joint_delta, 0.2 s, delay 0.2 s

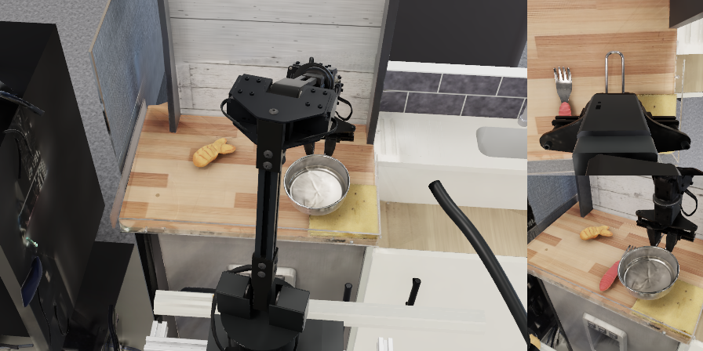R joints -10 9 26 3 46 -10, 306 -60 76, 12 -3 -99, -3 -100 2, 20. Camera -436 -39 854, 66 6 -75, 9 -100 0

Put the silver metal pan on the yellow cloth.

R429610444508503407480
